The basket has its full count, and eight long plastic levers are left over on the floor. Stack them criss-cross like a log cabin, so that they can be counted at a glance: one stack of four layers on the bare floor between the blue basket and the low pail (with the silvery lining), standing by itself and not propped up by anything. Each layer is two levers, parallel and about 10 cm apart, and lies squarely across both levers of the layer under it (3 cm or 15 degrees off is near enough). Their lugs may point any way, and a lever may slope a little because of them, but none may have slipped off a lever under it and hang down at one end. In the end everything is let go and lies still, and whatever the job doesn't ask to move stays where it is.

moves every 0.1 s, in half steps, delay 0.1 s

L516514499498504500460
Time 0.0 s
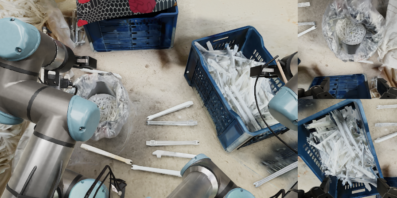C561 R591636350504588547400502503088 L442636357503588548400501505088

L532528498498508500460
L570562495492522501460
L603590493490536501490
L633616489484556505466
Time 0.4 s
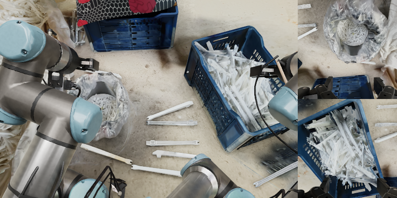C561 R591636350504588547400502503088 L445640357505588546400501509070

L653634486478572507481
L665646483473586510495
L672652481471598514500
L676654479471606518500
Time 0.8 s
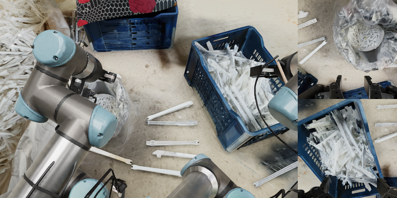C561 R591636350504588547400502503088 L463655356514592536406500535045

L676656479471612522500
L676656477472614526500
L676656477476616529500
L674656477480612531500
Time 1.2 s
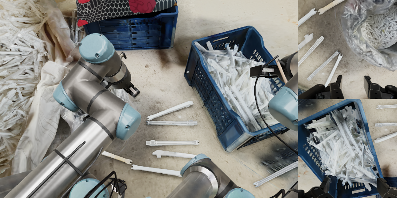C561 R591636350504588547400502503088 L484673354517597517431499573044

L674656479484610531500
L668650481488598529500
L661644482492588528500
L643624485495568522500
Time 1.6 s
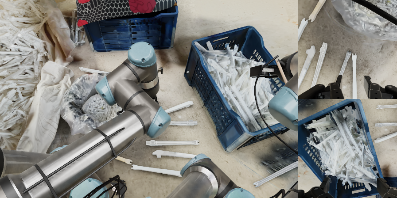C561 R591636350504588547400502503088 L505692352509599504470499596044

L625608488497554518500
L599584490499538512500
L577566493499526508500
L550542495500516504500
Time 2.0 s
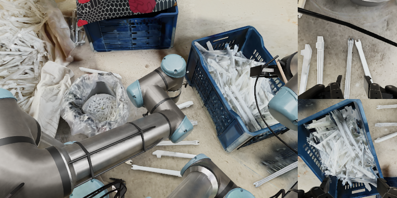C561 R591636350504588547400502503088 L520705350502600500495500600044

L532526498500510502500
L518514499
L510506501
L506502500
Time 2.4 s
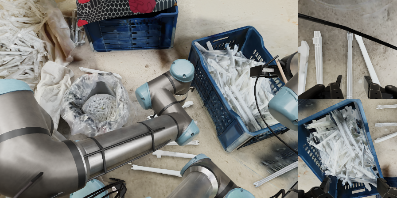C561 R591636350504588547400502503088 L524709349500600500500500600044

L504500502
hold
hold
hold
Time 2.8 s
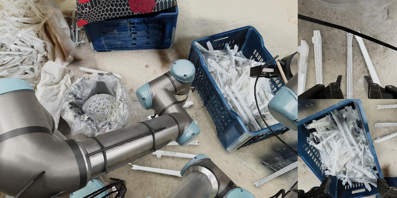C561 R591636350504588547400502503088 L525710350500600500501500600044

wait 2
L506504498
L512510497
L512502495
L508492495
L502486494
L496480494
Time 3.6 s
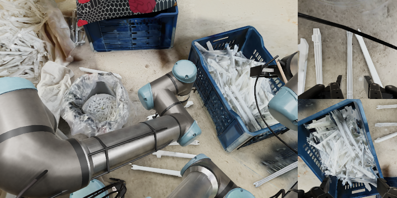C561 R591636350504588547400502503088 L526710349500600500501500600044

L496482496
L496486496
L498492498
L498496498
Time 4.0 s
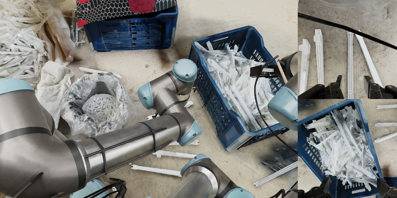C561 R591636350504588547400502503088 L526708349500600500501500600044

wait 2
L506504500
L512512501
L506508500
L500502500
L496496500
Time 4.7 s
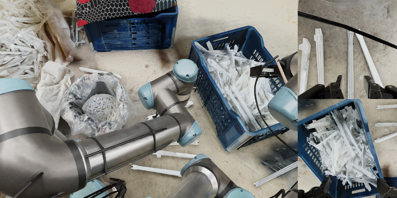C561 R591636350504588547400502503088 L527708349501600500501500600044

L494494500
L494494500
L496496502
L496498502
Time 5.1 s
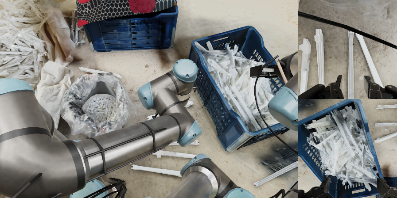C561 R591636350504588547400502503088 L526708349500600500501500600044

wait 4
L508508501
L514514499
L510508501
L502502498
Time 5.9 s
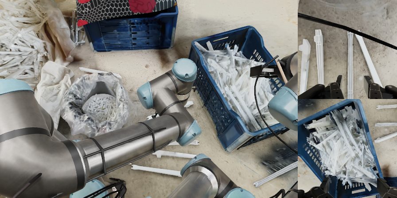C561 R591636350504588547400502503088 L526708349501600500501500600044

L496498500
L494494500
L494494500
L496496500
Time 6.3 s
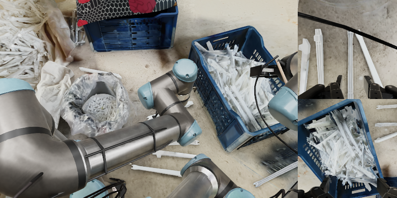C561 R591636350504588547400502503088 L526708349500600500501500600044

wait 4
L508506499
L514514499
L508508499
L502504498
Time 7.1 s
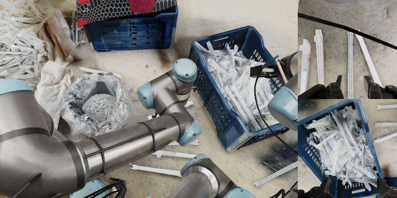C561 R591636350504588547400502503088 L526708349501600500501500600044

L496498500
L494496500
L494496500
L496496500
hold
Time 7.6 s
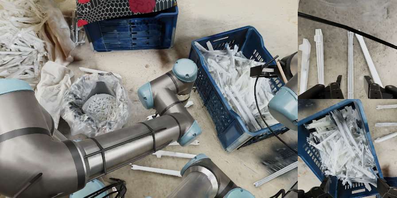C561 R591636350504588547400502503088 L526708349500600500501500600044

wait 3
L506508500
L512514501
L508510501
L502504500
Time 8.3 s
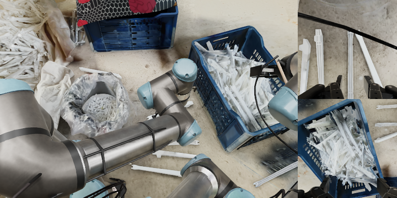C561 R591636350504588547400502503088 L526708349501600500501500600044

L496498500
L494494500
L494496500
L496496500
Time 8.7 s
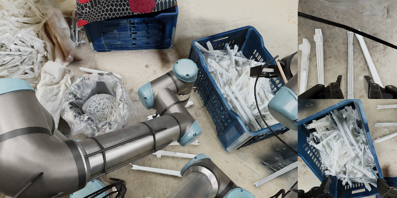C561 R591636350504588547400502503088 L526708349500600500501500600044

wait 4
L500526500
L500554500
L498592500
L496626498
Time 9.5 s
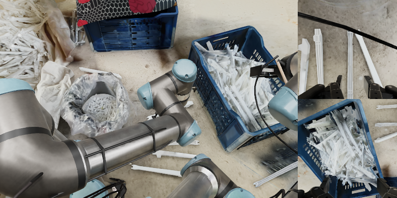C561 R591636350504588547400502503088 L526709349501600501501499600044

L496622498
L496610498
L496578498
L496552498
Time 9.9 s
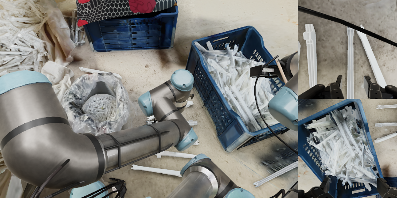C561 R591636350504588547400502503088 L526723349501600501501499600044

L496530498
L498518498
L498510498
L498508498
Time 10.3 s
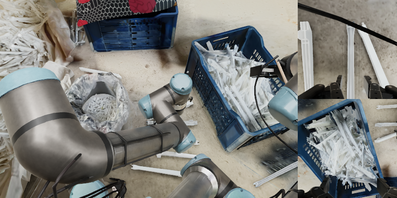C561 R591636350504588547400502503088 L526727349501600501501499600044

L498506498
hold
hold
hold
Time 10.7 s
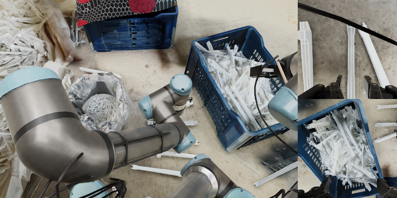C561 R591636350504588547400502503088 L526728349500600500501500600044

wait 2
L500508498
L500520498
L500534498
L500546498
L500544498
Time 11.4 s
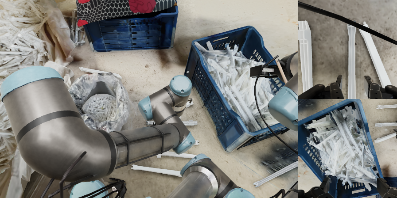C561 R591636350504588547400502503088 L526730349500600500501500600044

L500538498
L500524500500500502460
L500512500500500502460
L500504500500500502460
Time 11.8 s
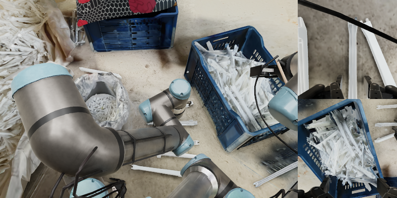C561 R591636350504588547400502503088 L526735348500600500501500600044

hold
L500500502500500500466
L502500502500500500480
L502498502500500500485
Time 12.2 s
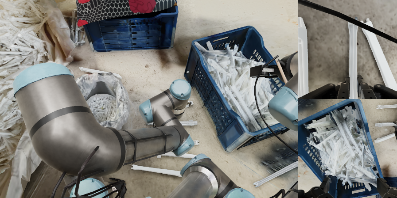C561 R591636350504588547400502503088 L526735348500600500501500600015

L502498502500500500485
L502498502500500500485
L500480504
L498462506
L486432533
L476408563
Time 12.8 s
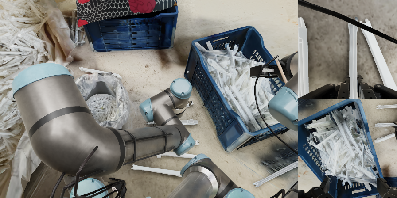C561 R591636350504588547400502503088 L526734349499600500501500600015

L453412609502488498490
L432424646502478498490
L431458670502462498490
L434490682502450500490
